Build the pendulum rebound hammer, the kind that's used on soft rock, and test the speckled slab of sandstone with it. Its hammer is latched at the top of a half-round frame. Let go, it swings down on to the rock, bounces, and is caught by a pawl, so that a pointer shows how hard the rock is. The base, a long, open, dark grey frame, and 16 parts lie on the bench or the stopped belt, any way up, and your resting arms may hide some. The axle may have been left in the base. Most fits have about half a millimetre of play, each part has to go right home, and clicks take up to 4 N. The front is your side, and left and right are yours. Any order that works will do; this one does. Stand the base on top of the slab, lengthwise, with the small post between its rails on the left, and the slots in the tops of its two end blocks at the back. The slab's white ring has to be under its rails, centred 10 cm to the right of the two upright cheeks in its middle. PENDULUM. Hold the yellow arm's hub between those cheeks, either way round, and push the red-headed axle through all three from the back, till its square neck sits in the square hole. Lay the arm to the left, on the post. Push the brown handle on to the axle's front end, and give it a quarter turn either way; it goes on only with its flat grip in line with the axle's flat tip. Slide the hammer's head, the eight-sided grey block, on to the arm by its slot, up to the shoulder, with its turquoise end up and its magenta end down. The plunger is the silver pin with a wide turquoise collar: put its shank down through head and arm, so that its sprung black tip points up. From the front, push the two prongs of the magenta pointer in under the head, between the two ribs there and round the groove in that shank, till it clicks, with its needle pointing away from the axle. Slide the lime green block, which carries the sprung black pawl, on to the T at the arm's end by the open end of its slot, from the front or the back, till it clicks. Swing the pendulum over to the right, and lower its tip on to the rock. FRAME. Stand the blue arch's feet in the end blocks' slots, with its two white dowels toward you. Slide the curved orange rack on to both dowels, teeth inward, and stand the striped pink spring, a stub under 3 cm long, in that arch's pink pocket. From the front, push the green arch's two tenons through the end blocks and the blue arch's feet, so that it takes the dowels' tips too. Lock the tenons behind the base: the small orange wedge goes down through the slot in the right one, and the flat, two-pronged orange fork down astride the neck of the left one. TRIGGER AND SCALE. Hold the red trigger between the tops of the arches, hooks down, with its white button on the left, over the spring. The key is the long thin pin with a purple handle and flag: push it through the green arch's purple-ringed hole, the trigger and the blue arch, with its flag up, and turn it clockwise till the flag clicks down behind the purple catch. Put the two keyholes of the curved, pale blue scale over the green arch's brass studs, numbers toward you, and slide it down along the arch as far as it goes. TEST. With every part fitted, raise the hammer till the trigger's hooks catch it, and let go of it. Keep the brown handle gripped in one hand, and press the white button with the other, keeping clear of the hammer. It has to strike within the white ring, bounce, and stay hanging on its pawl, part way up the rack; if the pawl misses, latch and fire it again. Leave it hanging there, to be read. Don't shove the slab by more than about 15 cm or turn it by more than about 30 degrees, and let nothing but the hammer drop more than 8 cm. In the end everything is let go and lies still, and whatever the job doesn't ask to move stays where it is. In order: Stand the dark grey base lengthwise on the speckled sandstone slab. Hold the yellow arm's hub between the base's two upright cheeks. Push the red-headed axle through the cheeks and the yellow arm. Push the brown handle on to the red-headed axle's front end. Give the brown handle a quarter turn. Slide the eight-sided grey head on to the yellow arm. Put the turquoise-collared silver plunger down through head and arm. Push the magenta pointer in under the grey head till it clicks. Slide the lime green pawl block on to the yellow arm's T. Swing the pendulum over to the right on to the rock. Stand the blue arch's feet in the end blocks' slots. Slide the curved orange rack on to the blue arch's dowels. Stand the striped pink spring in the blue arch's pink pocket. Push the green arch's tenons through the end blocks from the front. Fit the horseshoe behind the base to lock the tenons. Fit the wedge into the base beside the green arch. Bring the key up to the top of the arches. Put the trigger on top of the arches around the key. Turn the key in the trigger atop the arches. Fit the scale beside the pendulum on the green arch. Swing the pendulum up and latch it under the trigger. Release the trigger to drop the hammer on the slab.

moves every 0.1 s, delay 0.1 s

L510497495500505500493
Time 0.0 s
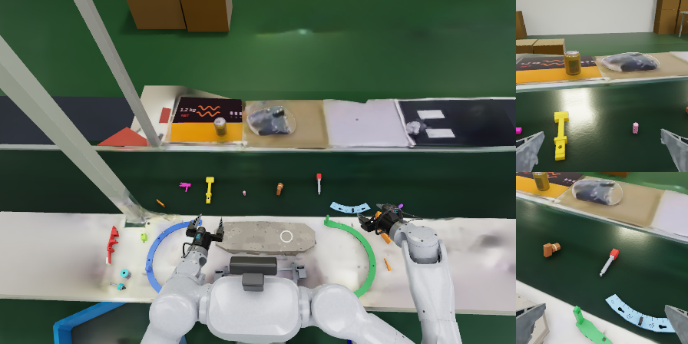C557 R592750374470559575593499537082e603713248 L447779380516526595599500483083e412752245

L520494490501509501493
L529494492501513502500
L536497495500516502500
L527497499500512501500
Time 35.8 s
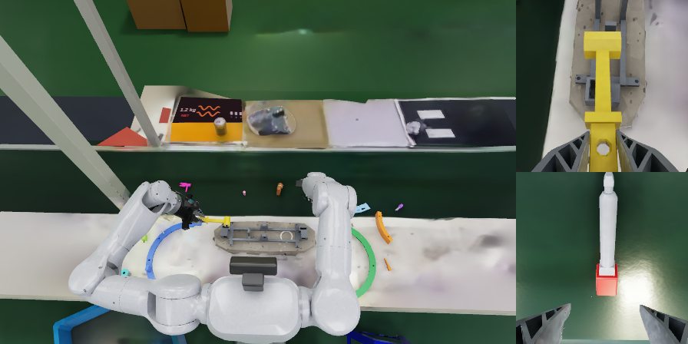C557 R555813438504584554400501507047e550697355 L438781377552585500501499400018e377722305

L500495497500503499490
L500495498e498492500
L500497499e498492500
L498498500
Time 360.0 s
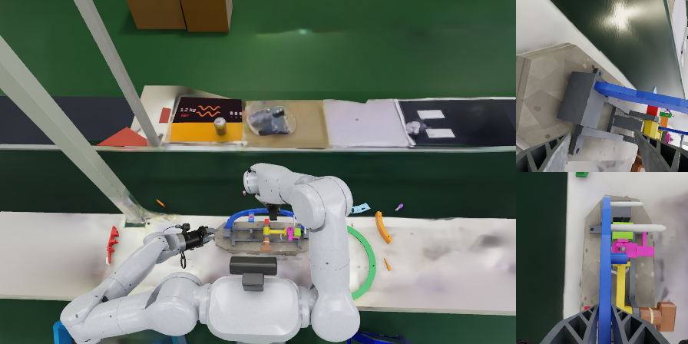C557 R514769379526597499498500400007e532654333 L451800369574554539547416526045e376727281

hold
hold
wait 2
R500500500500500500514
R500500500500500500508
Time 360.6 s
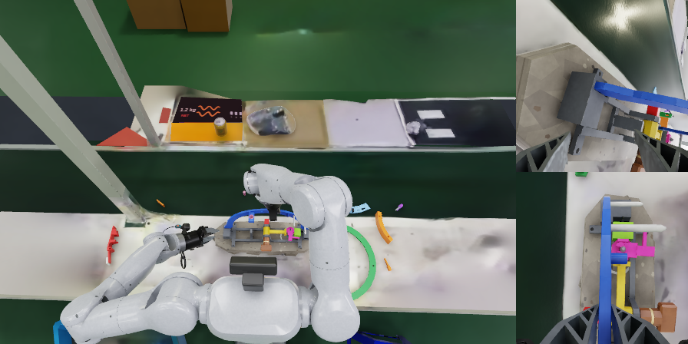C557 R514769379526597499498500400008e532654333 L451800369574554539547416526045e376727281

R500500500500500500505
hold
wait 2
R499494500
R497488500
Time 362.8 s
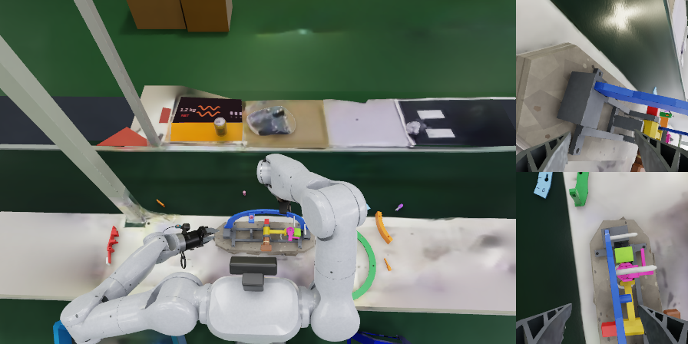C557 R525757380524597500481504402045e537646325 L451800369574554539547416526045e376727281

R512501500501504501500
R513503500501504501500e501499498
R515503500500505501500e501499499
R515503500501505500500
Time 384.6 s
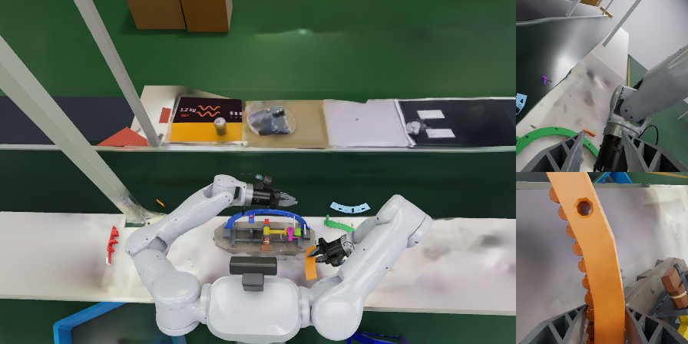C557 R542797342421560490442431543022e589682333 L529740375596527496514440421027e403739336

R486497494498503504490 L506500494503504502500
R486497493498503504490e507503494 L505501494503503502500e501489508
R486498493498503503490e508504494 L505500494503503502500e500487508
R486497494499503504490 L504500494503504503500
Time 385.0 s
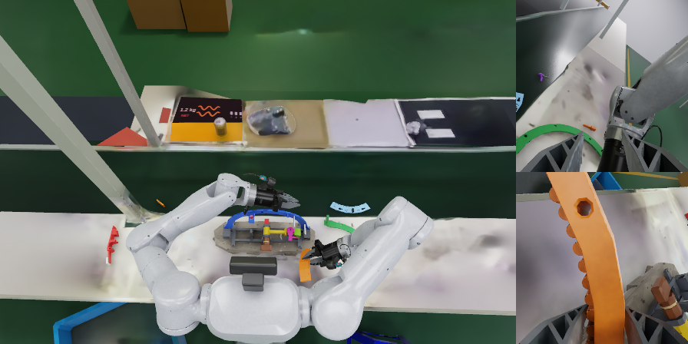C557 R536796339418556492447429548022e590683332 L531740373595530493511444418027e404736339

R487496495499503504490 L505500494503504502500
R487496495498503504490 L505501495503503502500
R486496495498503504490 L503502495503503503500
R486496495498504503490 L503502495503503503500e500487507
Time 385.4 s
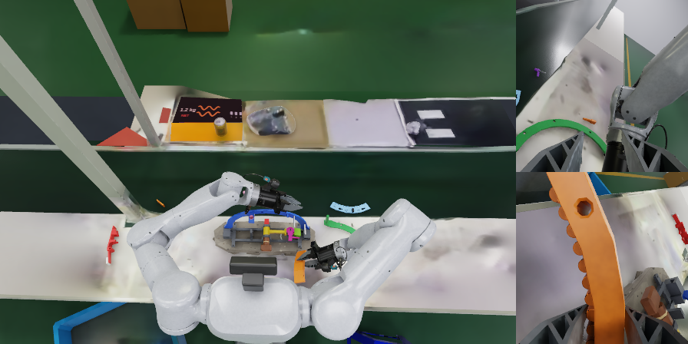C557 R531795338414551495453428551022e592684331 L533740371594534490509448415027e405733341

R486496494498504503490 L503502495503503503500e500485507
R487496494499503504490 L502503496504503503500
R487496495499503504490 L502502496504503503500
R488496496498503504490 L502502495503503502500
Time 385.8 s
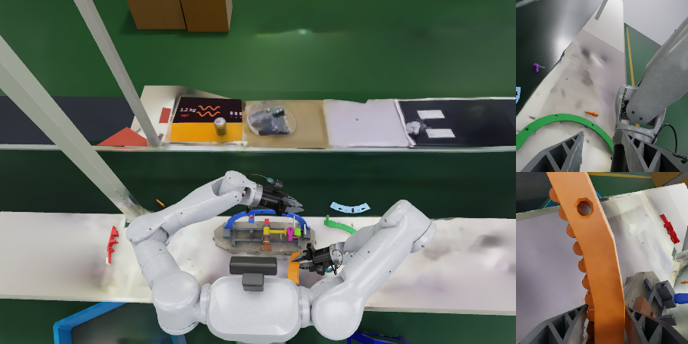C557 R525793336412547498459426554022e592685331 L534741369592538488508452412027e405730343

R489496496498503503490 L502501496502503502500
R494498497 L502501498e500488505
R494498497499502502490 L501501499502502501500e499486505
R493498498499502502490 L499503499503502502500
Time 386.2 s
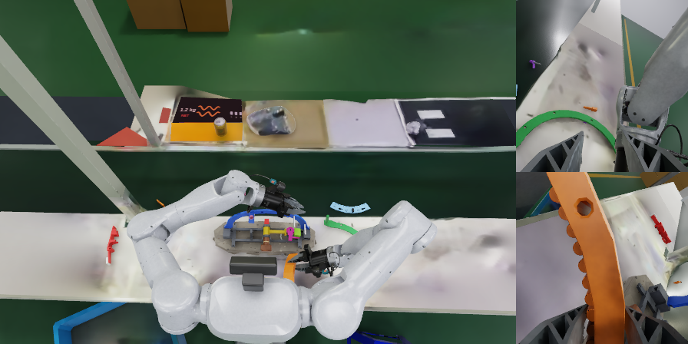C557 R522792335410544500463426557022e593686331 L535742367591540485505455411027e406727345

R492497498499502503490 L499503499502501503500
R493498498499502502490 L500502498502501503500
R493498498499503502490 L501502498502502502500
R494498497499502502490e505504495 L501502498e500489503
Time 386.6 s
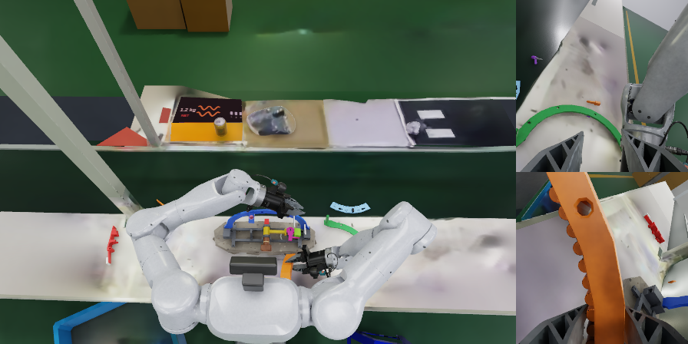C557 R519791335409542502467426558022e593687330 L534743367589543485505458409027e406724346

R495498498499502502490 L500502499501501501500e499488503
R495498499 L499502500502501502500
R495499498499501502490 L499501499
R495499498499502502490 L500501498501501501500
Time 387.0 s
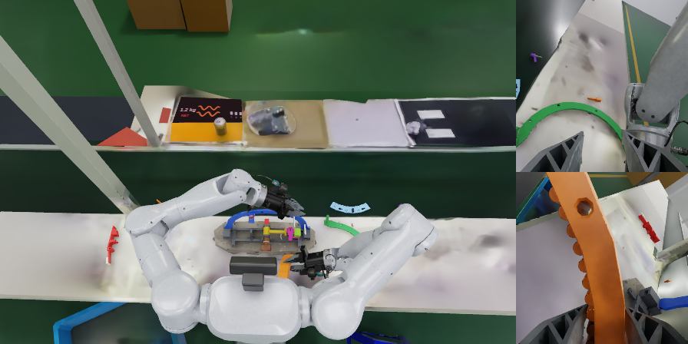C557 R517790334408540503470426560022e594688329 L534743367588545485505459409027e406722347

R495499498 L500502498501502502500
R495498498499502501490 L500502498501502502500e501490503
R495498498 L500501499502501501500e500489503
R496499498499501502490 L500501499502501501500
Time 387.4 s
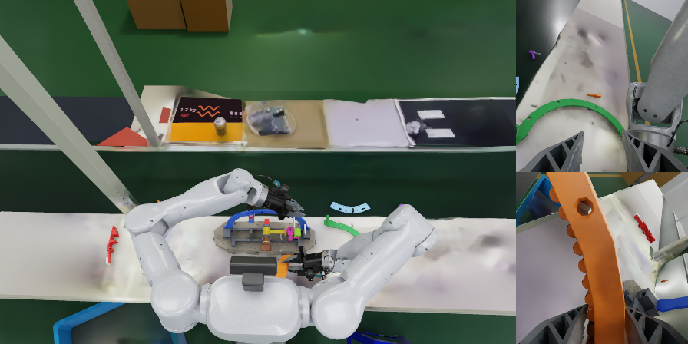C557 R515789334408538505473426561022e595689329 L535744366587547484504461408027e407720347

R495499499 L499502499501501501500
R496499499499502502490 L500502498501501502500
R497499499
R499500499
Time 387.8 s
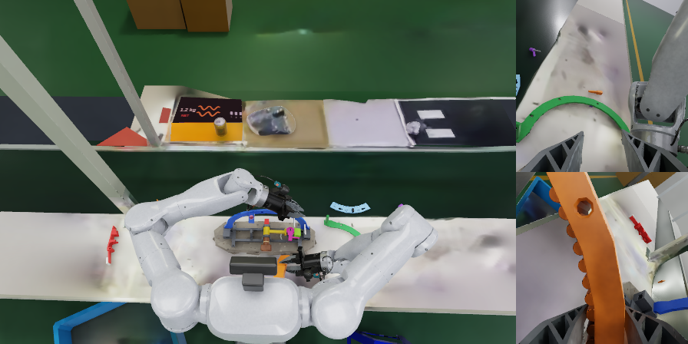C557 R513789334407536507475426562022e595690330 L535745366586549484504462407027e407718348

Le500495501
Le500495501
hold
R494501500499503502490 L498503500502502502500
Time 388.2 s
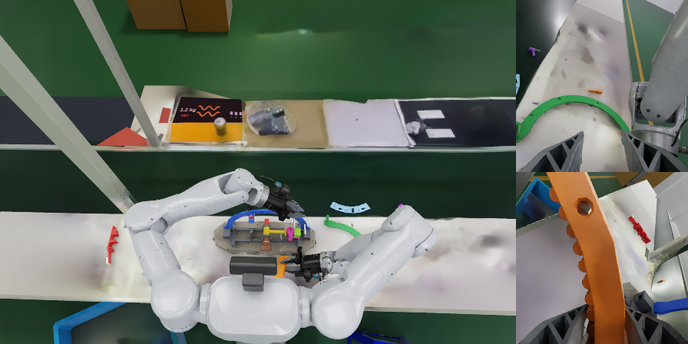C557 R513789334407536507476426562022e595691330 L535745365586549483504462407027e407717348

R488502500498505504490 L497505500504503504500
R485502498497505505490 L497506500505503505500
R485502497497505505490 L497506499505503505500
R485502497497505505490 L497506498504504505500
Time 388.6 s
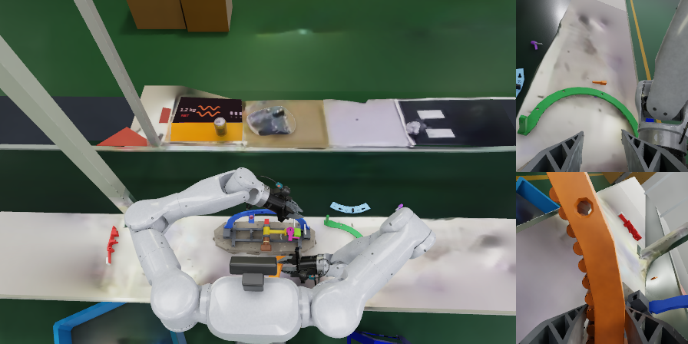C557 R508790334406531513485426566022e596696330 L533747366582555484502469405027e408714349

R490501497498503503490 L499503498502503503500e503485504
R491502498498504503490 L497504501503502504500e502482503
R488503501498506504490 L493507503505502507500
R486504500497507505490 L492507503506503507500
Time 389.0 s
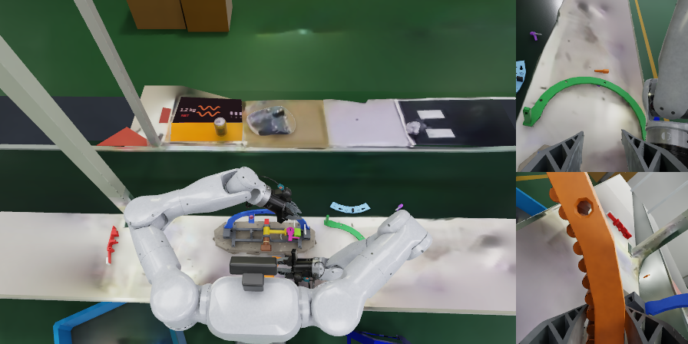C557 R504790334405526519493427568022e596702331 L531749366577562484501474404027e409710350

R486505500497507506490 L492507503506503507500
R491504499498504504490 L495505502504502505500
R492503500497504503490 L494504503504502505500e502481501
R491500504497506504490 L490506506504502506500e501478500
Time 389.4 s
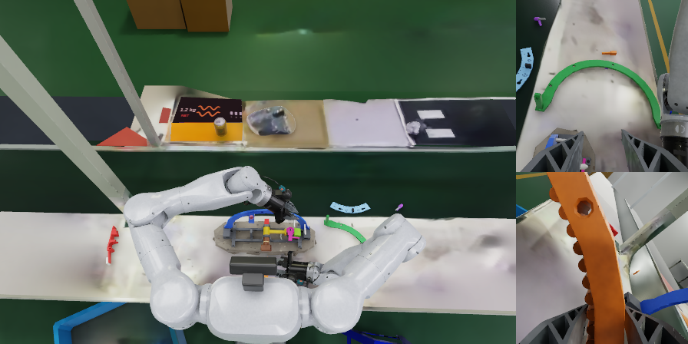C557 R500791335406521526504430571022e596709331 L529752366571569486499480402027e409706351

R490499503498506505490e501516497 L487506508505502507500
R490499502498506505490e501516497 L487506508506502507500
R493500502498506503490 L491504506504501505500
R495499501498505502490 L491503505503501504500
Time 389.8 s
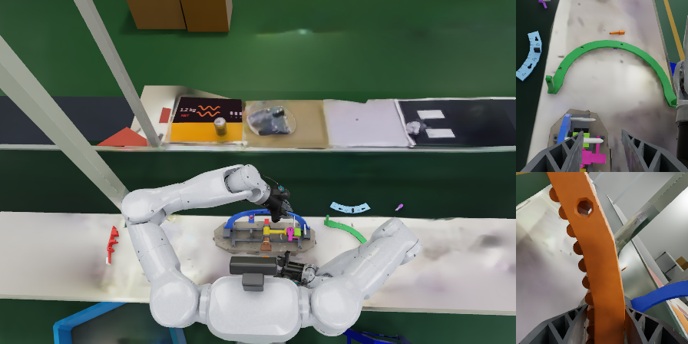C557 R496791337407516534514432572022e595714331 L524754369564576489499487401027e410699350

R496496501498504503490 L489504506503501505500e500481498
R496495501498504503490 L487504509504500505500e500478497
R497495501498505503490 L487504510505500505500
R497495501498505504490 L487504508504501505500
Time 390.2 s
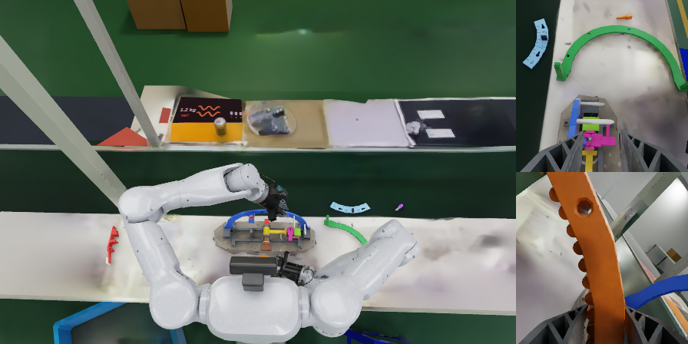C557 R495789338409513540522434572022e595717330 L520756372559580493498493400027e410694350

R497495501498505503490 L487504507503501506500
R497497501499504502490 L489503508503500505500
R499498499499505503490 L491505507503500503500e501486497
R501501497498506504490 L491508506502500503500e501487497
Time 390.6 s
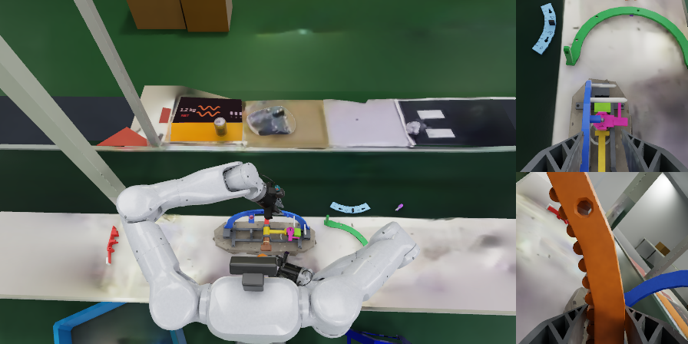C557 R494787339412510546530436571022e596720329 L516757375554584496498497400027e410691349

R502503495497507504490 L489510507503500504500
R503503495497507503490 L490510508503501503500
R502503495498505502490 L492508506502500502500
R505505494498507503490 L495504504
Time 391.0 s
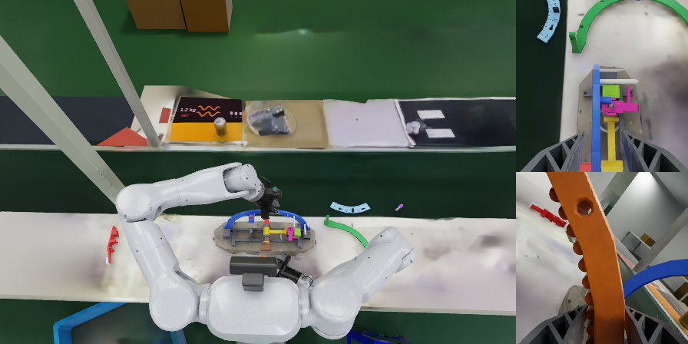C557 R495788338416508554539440570022e595725327 L512761377551586499497500400027e410689349

R508507493498509504490 L498501502e503491499
R509510489497508504490 Le503490499
R507510490497507503490e505519481
R508510495497507503490e506517478
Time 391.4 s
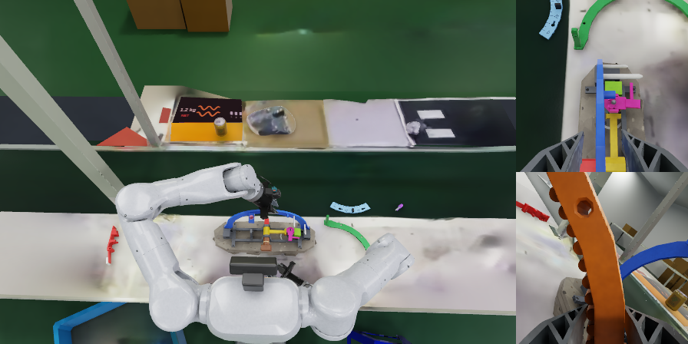C557 R498791335422505563550445566022e595731323 L512762378550586499498500400027e410687348

R512511500498509503490
R513511500498509503490
R511511499498508503490e503514481
R505507498498505502490e506509480 Le503492499
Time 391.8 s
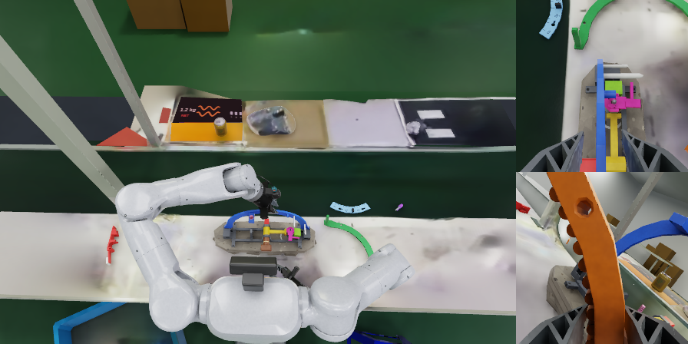C557 R503794336431503572561449560022e597737317 L512762378550586499498500400027e410687348

R509505502498505501490 Le503492499
R511503506499506502490
R512504510499507502490
R511504509498507502490e505504483
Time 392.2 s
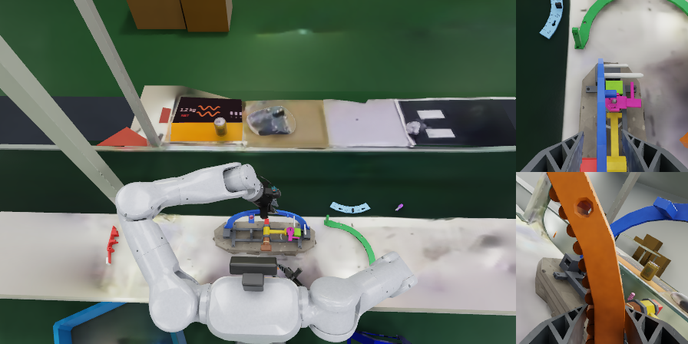C557 R507796339437503578567451556022e598739312 L512762378550587499498500400027e411685348

R509502508499507502490e506504480
R514501507499507501490
R513498506499506501490
R513495507499506501490
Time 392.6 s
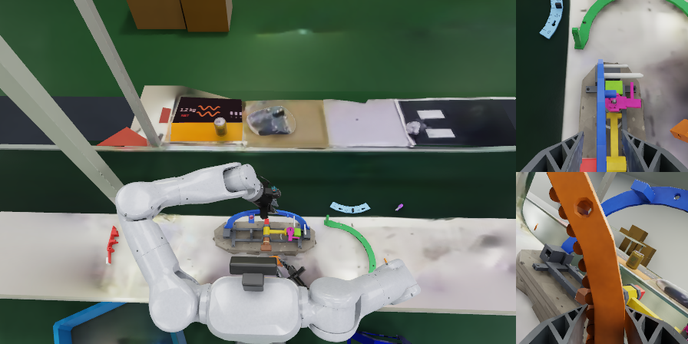C557 R511796342445503583573453550022e600739307 L511762378550586499498500400027e411685348

R511494507499506501490e508496484
R512494507499506501490e508496481
R514495506499506501490 Le503494499
R510496504499505501490 Le503494499
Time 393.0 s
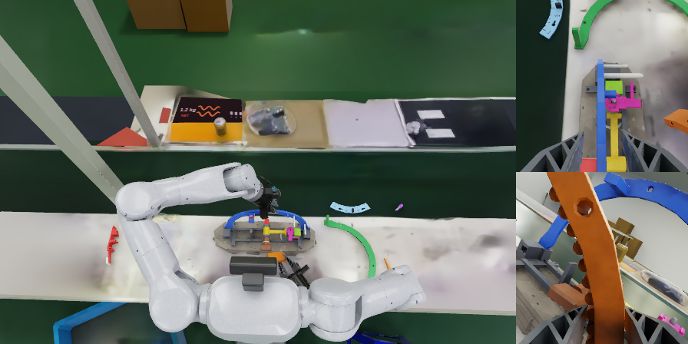C557 R516794345452503588578455544022e602738303 L512762378551586499498500400027e411685348

R510495504499504501490
R511495504500504501490e505496488
R513494505500505501490e506495486
R514495504499506501490
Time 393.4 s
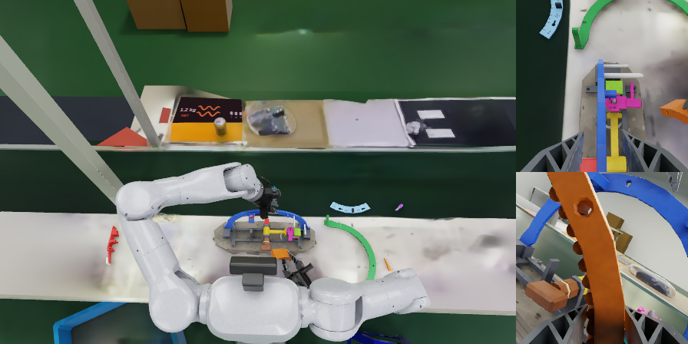C557 R521792348458502591581456539022e604736300 L512762378550586499498500400027e411684348

R513495504499505501490
R513494505500505501490
R513494506500505501490
R509496504500504500490e504496489
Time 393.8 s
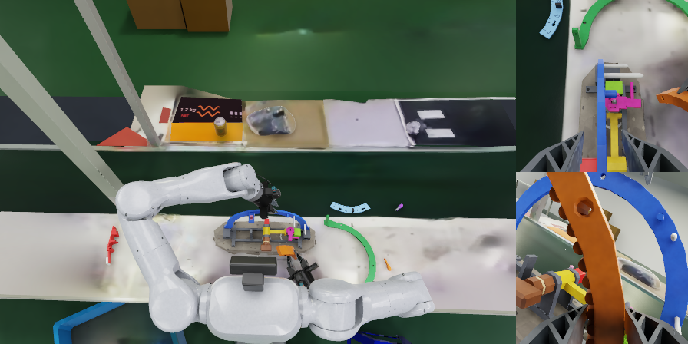C557 R526790350465503594584457533022e605734297 L511762378550586499498500400027e411683348

R509494503500505500490e503497487
R511492501499507500490
R511491501499508500490
R510490502500507501490
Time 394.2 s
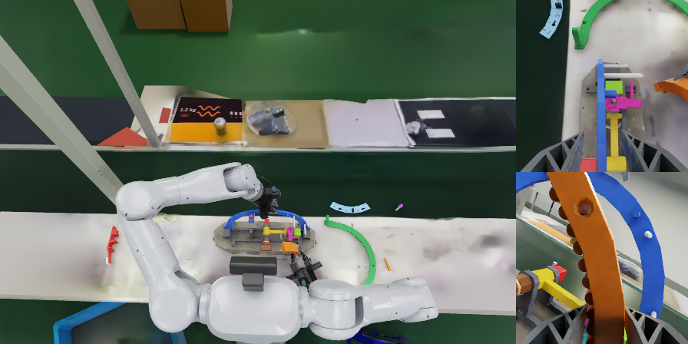C557 R530787351474503596587457525022e606734294 L512762378550586499498500400027e411683348

R509492502500507501490
R506495505500508500490
R501497508500509500490e495513493
R498497509501508500490e493517491
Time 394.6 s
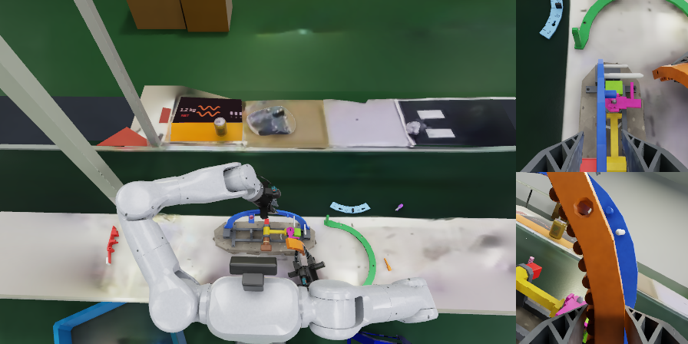C557 R533784354485502599589457514022e606735293 L512762378550586499498500400027e411683348

R499500506500508500490
R499501502500505501490
R498501503
R501502504e500502490
